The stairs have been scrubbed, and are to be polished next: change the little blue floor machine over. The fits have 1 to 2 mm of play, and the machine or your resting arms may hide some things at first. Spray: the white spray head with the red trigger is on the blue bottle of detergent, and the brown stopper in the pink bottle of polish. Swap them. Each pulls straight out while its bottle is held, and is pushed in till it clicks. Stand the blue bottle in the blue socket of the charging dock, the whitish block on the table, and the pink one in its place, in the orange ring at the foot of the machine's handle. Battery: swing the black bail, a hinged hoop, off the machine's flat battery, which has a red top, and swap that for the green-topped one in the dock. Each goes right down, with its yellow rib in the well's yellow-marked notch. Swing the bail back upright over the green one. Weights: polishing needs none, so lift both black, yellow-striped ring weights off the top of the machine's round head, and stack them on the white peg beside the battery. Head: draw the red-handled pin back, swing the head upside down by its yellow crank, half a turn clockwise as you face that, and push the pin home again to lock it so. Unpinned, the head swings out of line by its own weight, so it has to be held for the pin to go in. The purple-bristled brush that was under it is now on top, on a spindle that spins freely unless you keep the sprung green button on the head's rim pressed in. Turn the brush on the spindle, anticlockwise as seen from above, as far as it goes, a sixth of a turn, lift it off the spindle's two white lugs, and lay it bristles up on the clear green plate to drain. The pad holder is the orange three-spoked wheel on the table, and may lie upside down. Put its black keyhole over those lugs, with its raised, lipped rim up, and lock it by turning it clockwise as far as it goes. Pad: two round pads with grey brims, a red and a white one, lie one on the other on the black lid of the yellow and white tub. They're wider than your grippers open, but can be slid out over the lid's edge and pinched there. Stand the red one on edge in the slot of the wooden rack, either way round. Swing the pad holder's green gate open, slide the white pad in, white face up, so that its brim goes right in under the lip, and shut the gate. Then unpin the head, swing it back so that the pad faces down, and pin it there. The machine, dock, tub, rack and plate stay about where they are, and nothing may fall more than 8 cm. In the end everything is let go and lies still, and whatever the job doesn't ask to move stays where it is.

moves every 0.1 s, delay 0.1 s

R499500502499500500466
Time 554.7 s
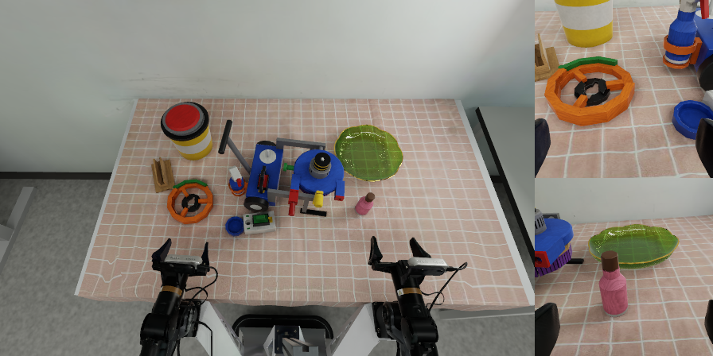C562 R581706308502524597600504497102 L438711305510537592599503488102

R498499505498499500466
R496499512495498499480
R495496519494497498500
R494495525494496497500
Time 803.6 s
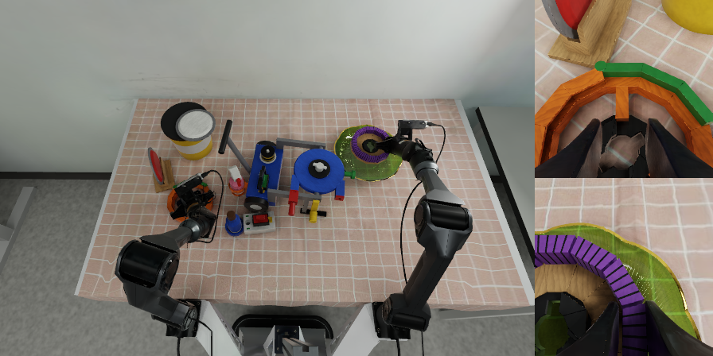C562 R602724401504574567600499496017 L427729350460566563584500554030

L496500501
L497500501
L497500501
L498500501
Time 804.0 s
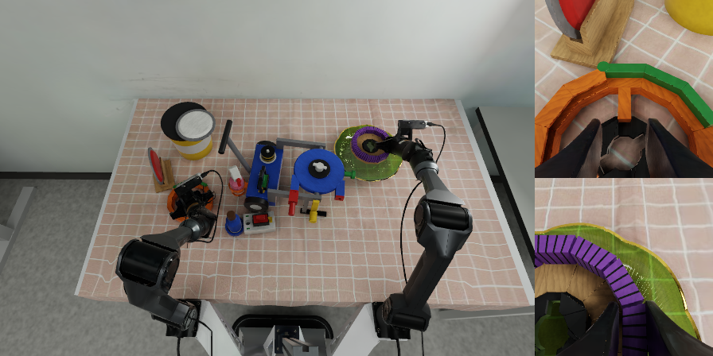C562 R602724401504574567600499496017 L426729350459566563584500555030

hold
hold
hold
hold
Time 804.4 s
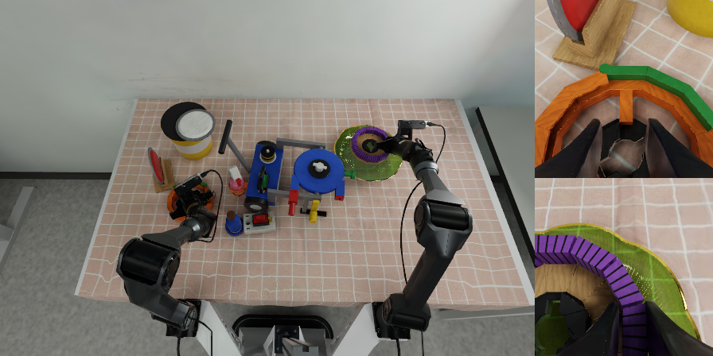C562 R602724401504574567600499496017 L426729351458566563583500555030

R500503500 L499502502
R500507499 L498503504
R498516498 L494507509
R497523498498500499490 L491511513
R497526498 L490515516501500500500
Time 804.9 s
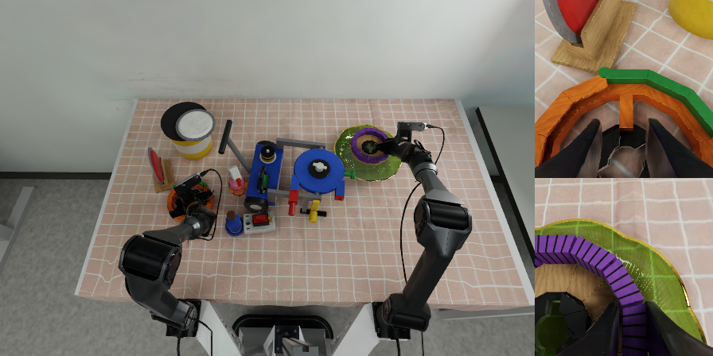C562 R602727400504574567600499495017 L424731352457565563583501556030

R496525499 L490517518
R496518500 L493515515
R496512501 L494511511
R496505501 L498507506
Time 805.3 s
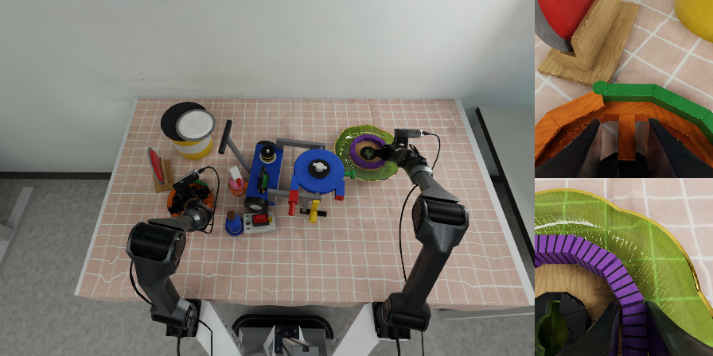C562 R603735399505575565600499494017 L420736358456564563583501556030

R496501501 L500504502
R496500501 L501502500
R495501500 L501502500
R495501500500498500517 L501502499
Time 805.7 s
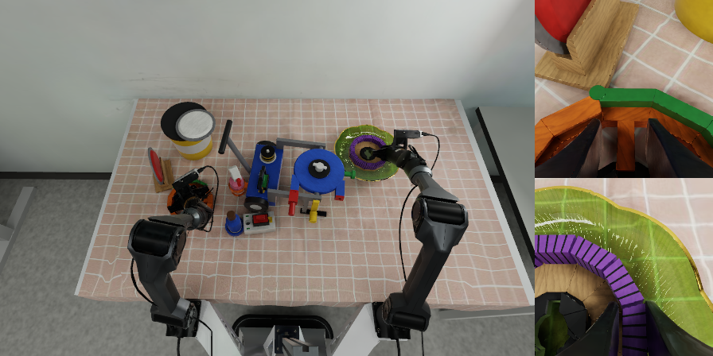C562 R603736399505575566600499494017 L420736359457564563583501556030

R496501500500498500517 L502502499
R497500500500499500513 L501502499
R498501500
hold
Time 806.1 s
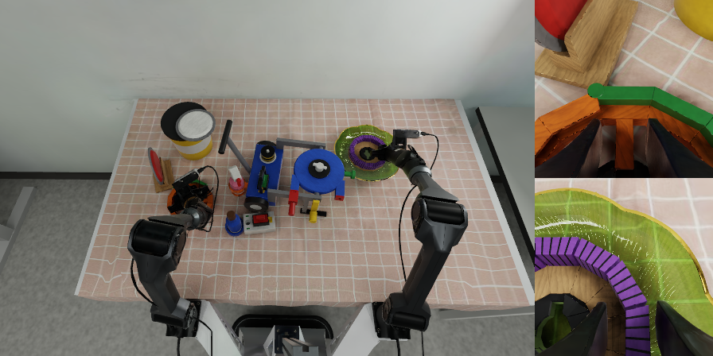C562 R602736400504574567600499495032 L420737359457565563583500556030

hold
hold
L500500500500500500471
L500500500500500500471
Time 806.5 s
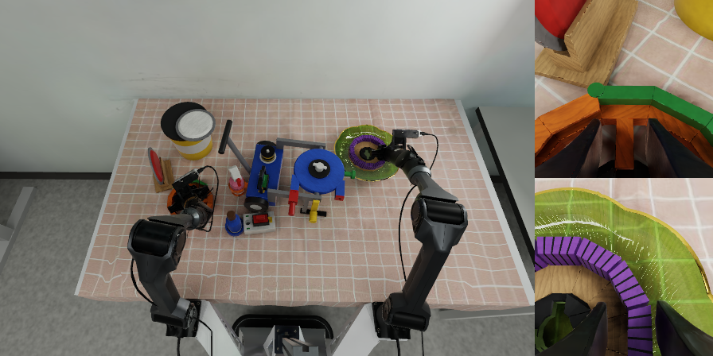C562 R602736400504575567600499495032 L420737359457565563583500556022

L500500500500500500486
L500500500500500500490
L500500500500500500490
L500500500500500500490
R500498497
R500495494
R500488487 L500497500
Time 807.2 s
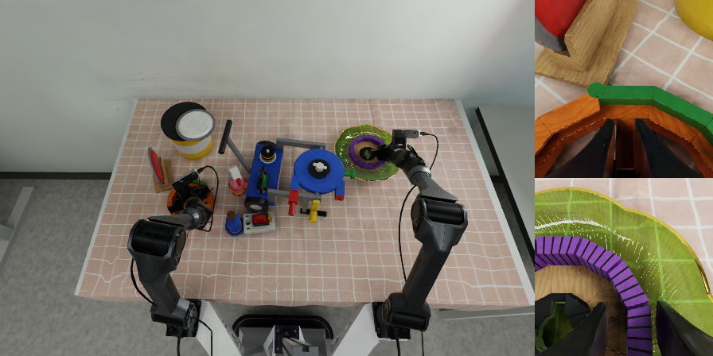C562 R602736400504575566600499495032 L420737359457565563583500556012

R500479481 L500494500
R500478481 L500485500
R502481484 L500476500
R503489489 L500464500
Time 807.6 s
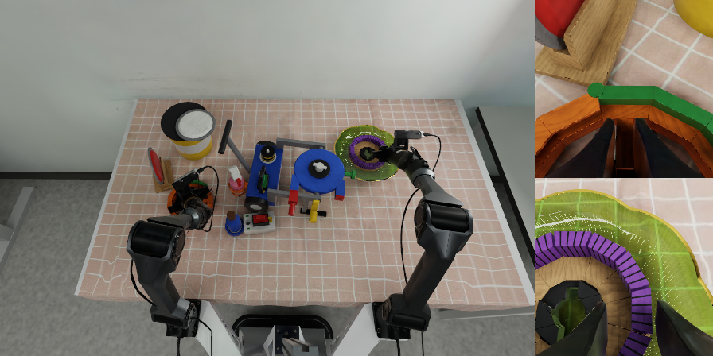C562 R601730395504574567600499495032 L421736358458566562583501555012

R503495493 L501455501503501502490
R503498496 L505452496504504505490
R503499496 L510453491504507509490
R503498497 L512459489504508510490
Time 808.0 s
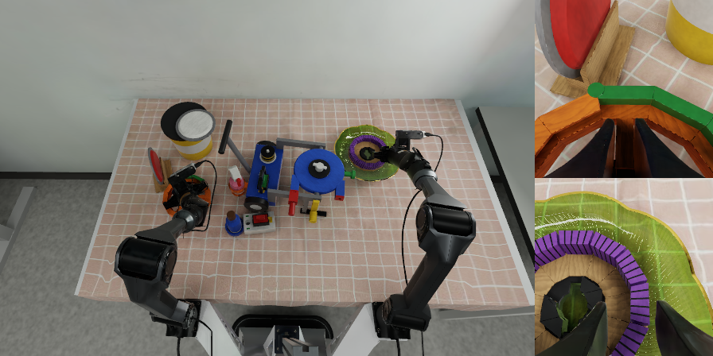C562 R601729394504574567600499496032 L421724358458564565585501553012

R503498497 L511461483503508512490
R503498498 L510461478503509513490
R502499498 L509462477503509513490
L507463474503509514490
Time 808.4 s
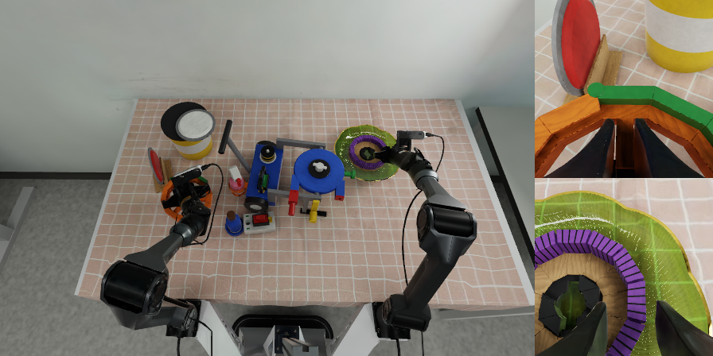C562 R601728393504575566600499495032 L426712352459557572590509543012

L506464472503509514490
L505466471503508513490
L504468469503509514490
L503469467503510514490
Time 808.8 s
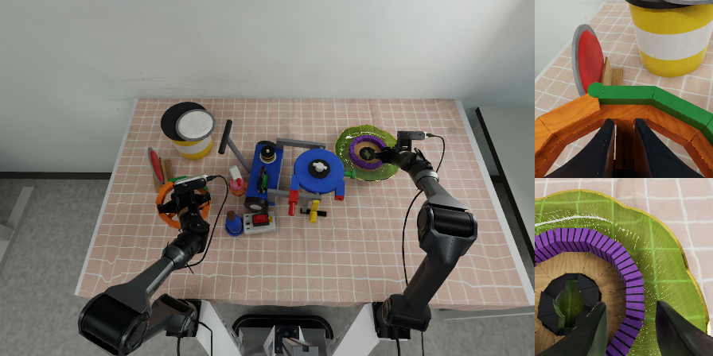C562 R601729393504575566600499495032 L428701344461548578592521533012

L501475473503508512490
L505475480504509509490
L511473485506511507490
L521470496508512503490
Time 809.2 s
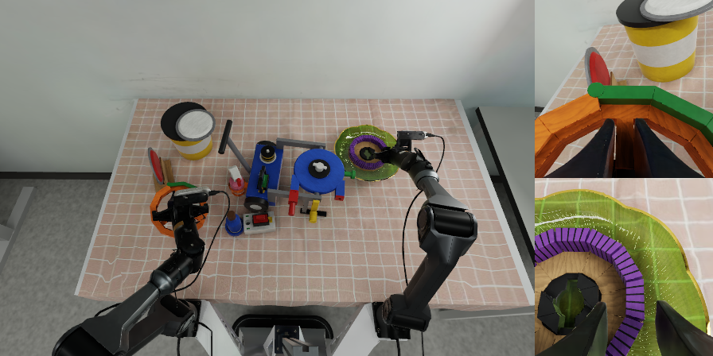C562 R601729393504575566600499495032 L431692335467540586593530522012

L527470506509513500490
L524474510508510498490
L529471514508511496490
L534469516509512494490
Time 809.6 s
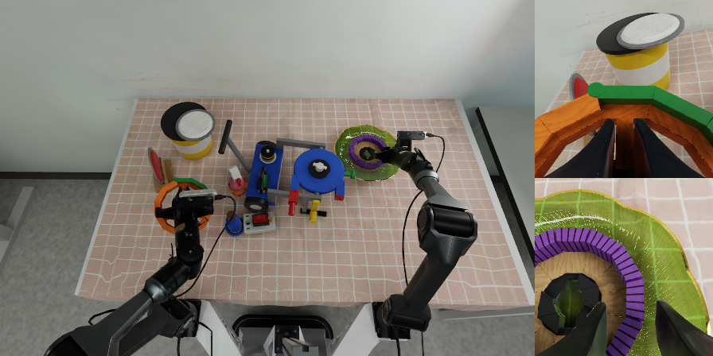C562 R601729393504575566600499495032 L437687337476535591595528514012

L537469518509513493490
L539471518508514493490
L540471517507514493490
L541471516507514493490
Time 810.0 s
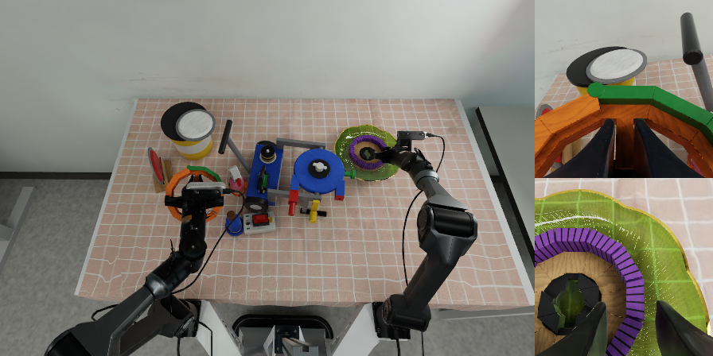C562 R601729393504575566600499495032 L448679342491529595598520503012

L530477511506510495490
L530477510505511495490
L534475510505512495490
L538472511505514494490
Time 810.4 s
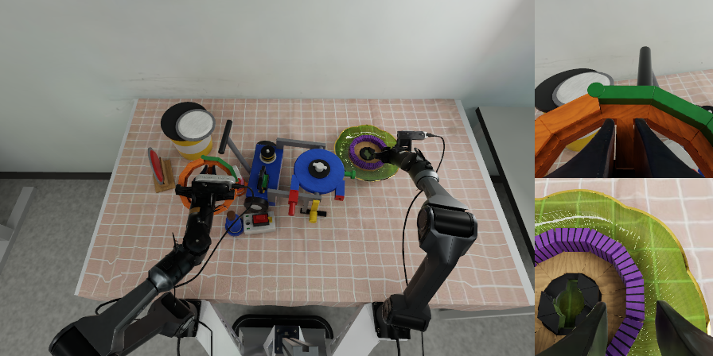C562 R601729393504575566600499495032 L458673346505525597599514492012

L540471509505514494490
L541471508505515494490
L541471507505515494490
L531478504504511496490
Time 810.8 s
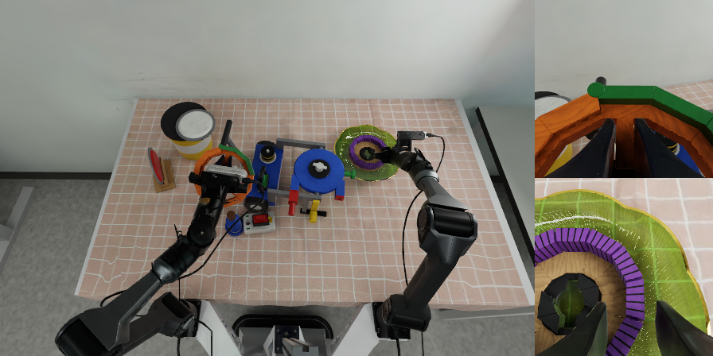C562 R601729393504575566600499495032 L471665349521520596597508477012

L531479503503511497490
L535477502503513496490
L539474502502515496490
L542474500502516496490
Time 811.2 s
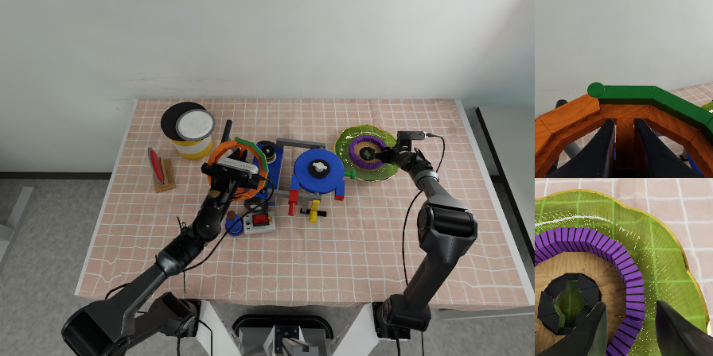C562 R601729393504575566600499495032 L481661350535518592593504464012

L543475499501516497490
L541477498501516497490
L542478495500517498490
L544479494498518498490
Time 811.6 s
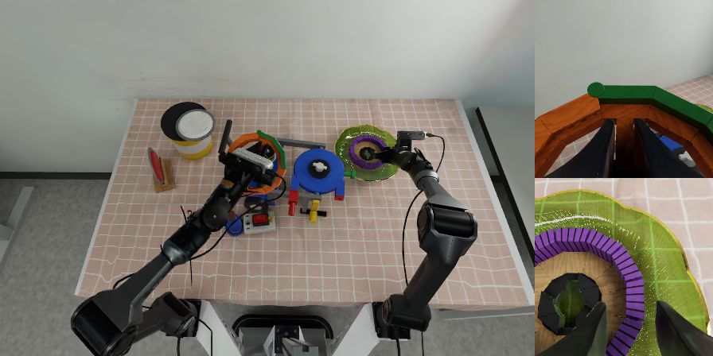C562 R601729393504575566600499495032 L496655350553518583584501446012

L538481494498515499490
L539484492497516501490
L541486491495518502490
L531488492496514502490
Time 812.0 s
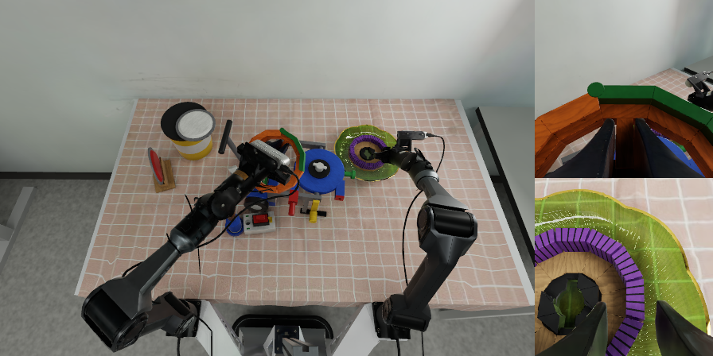C562 R601729393504575566600499495032 L507652349565523572574500433012

L528493492494513504490
L528496492492512507490
L526502494489511510490
L521507495488510513490
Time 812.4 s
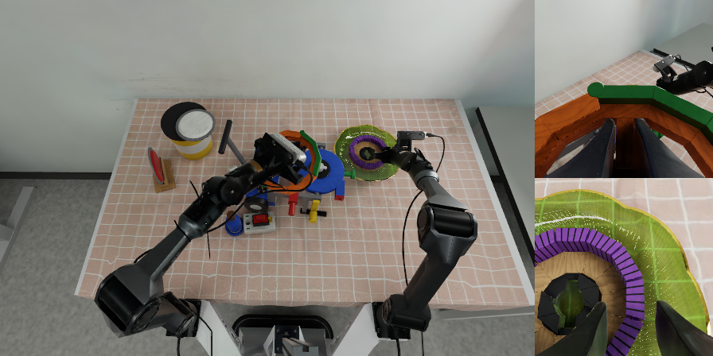C562 R601729393504575566600499495032 L517653347573535559563498422012

L514511500488506514490
L510513504488502514490
L511516512491499511490
L515518519493498509490
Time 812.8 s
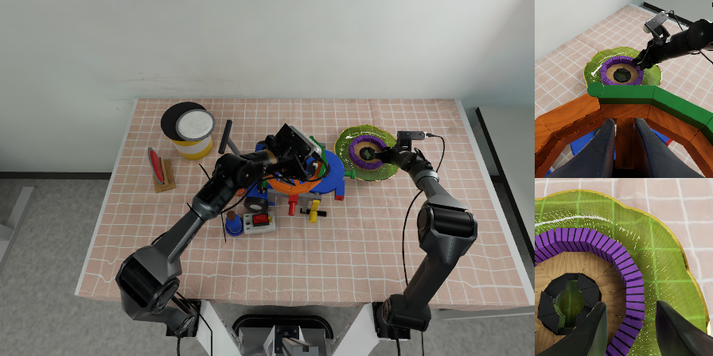C562 R601729393504575566600499495032 L521659348568556548559497419012

L521518522497499505490
L525517523
L526514521501500500490
L527513521
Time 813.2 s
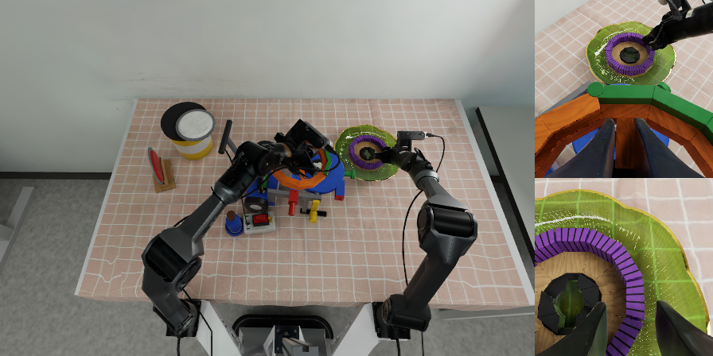C562 R601729393504575566600499495032 L526670356561566544561497420012

L528511522503501497490
L529512522504501497490
L522503515504501497490
L522504513504501496490
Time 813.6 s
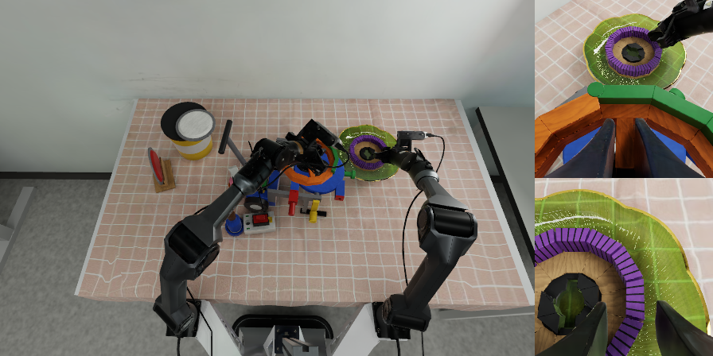C562 R601729393504575566600499495032 L534680363559568543561497421012

L522504513505501496490
L523504514505501496490
L522503513505501497490
L517497508504501497490
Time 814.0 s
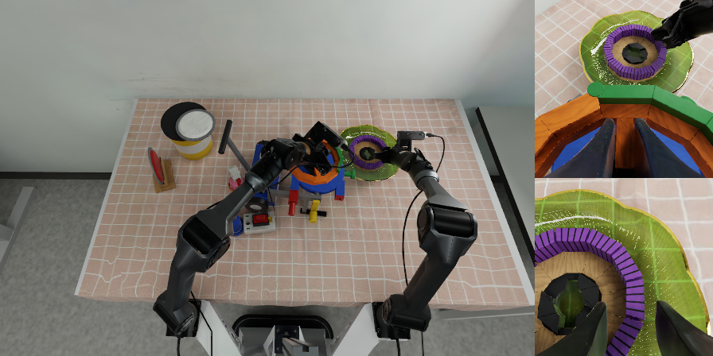C562 R601729393504575566600499495032 L539688367559568543561497420012

L513494506505501496490
L511492504505501496490
L511492504505501496490
L511493502504501496490
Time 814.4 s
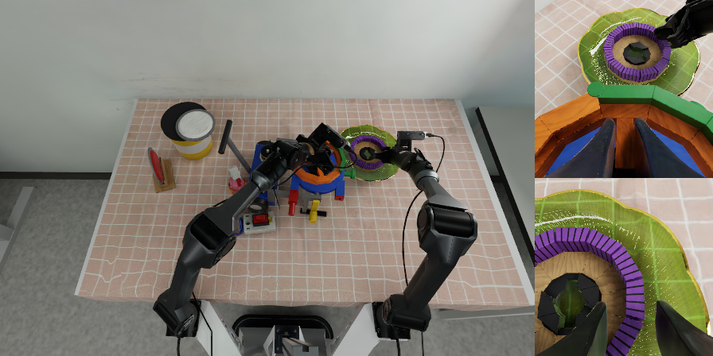C562 R601729393504575566600499495032 L541692370559568544561498421012

L511493502504501496490
L511492501504501496490
L511492501504501496490
L511492501503501496490
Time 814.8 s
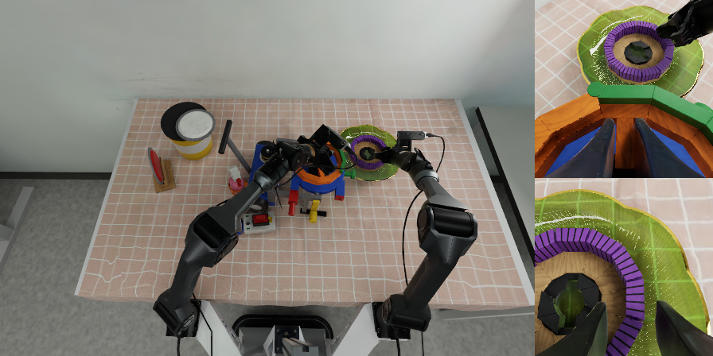C562 R601729393504575566600499495032 L542695371559568544561499421012

L509490500503502496490
L508487500503502496490
L508484500504501496490
L507482500504501495490
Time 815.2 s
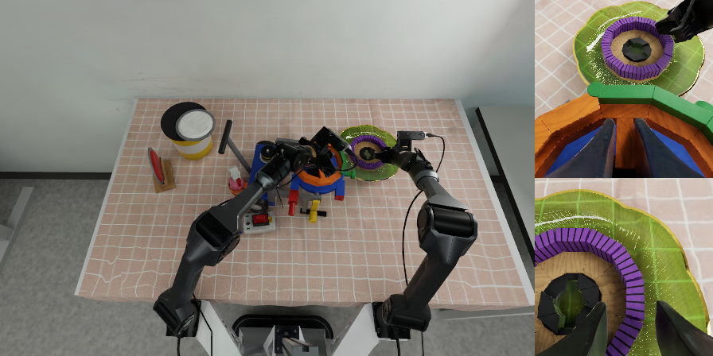C562 R601729393504575566600499495032 L543697371559568543560499420012

L506482500504501495490
L506483500504501496490
L505485500503500497490
L503487499502500497490
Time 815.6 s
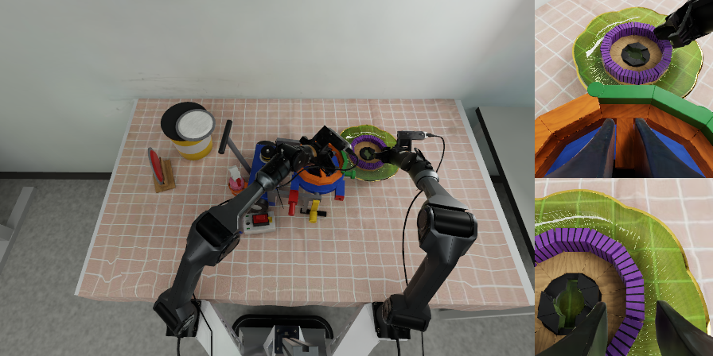C562 R601729393504575566600499495032 L544696371560567544559499420012

L503490499
L501494499
L500497499
L500498499
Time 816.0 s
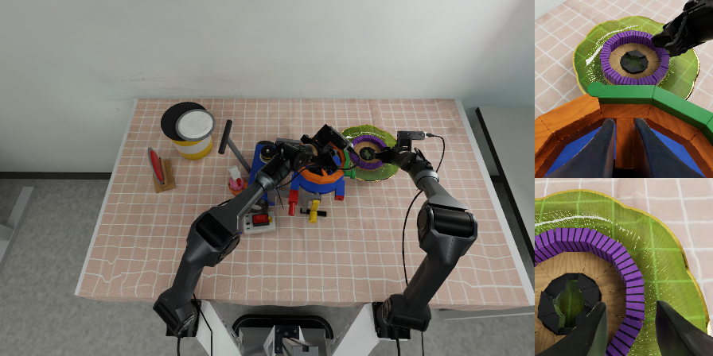C562 R601729393504575566600499495032 L545693371562565545559499420012

hold
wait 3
L500503500
L500505500
L500509500499501501490
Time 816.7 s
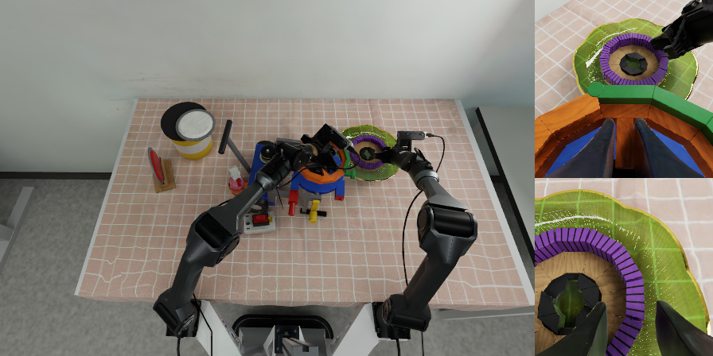C562 R601729393504575566600499495032 L545693371562564545559499420012

L499513500
L499513500
L499513501499501502490
L498509502
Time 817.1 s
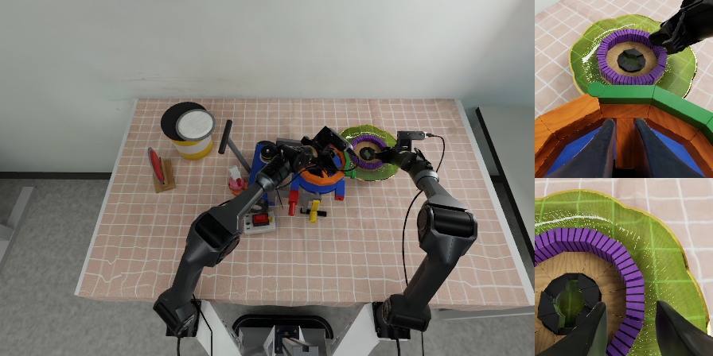C562 R601729393504575566600499495032 L545695370563565544559498419012

L498506502
L498506502
L498506502
L498506502
L498506502
L498507502
L499507502
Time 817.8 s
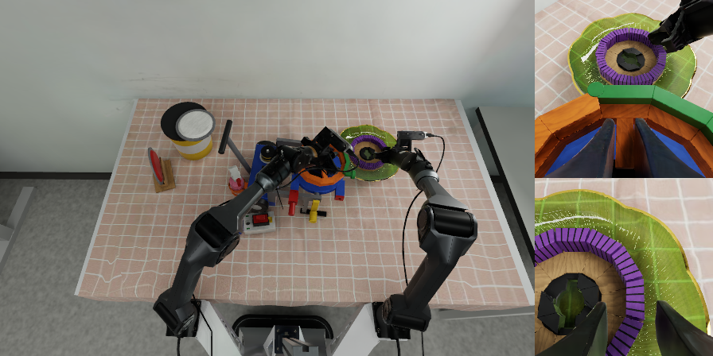C562 R601729393504575566600499495032 L545695370563565543558498419012

L500509501
L499510501
L499511501
L500511502
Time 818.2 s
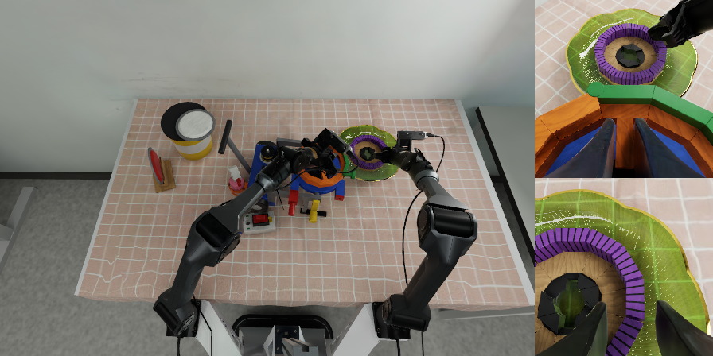C562 R601729393504575566600499495032 L545698370562566543558498418012

L500508502
L500508501
L500509501
L500507501
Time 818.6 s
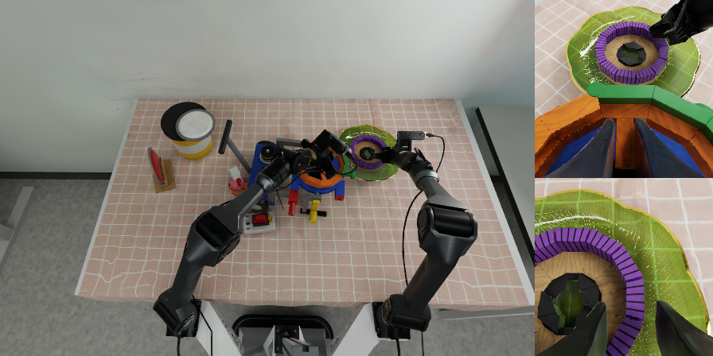C562 R601729393504575566600499495032 L545699371562565543558498418012

L500504501
L500502501
hold
hold
hold
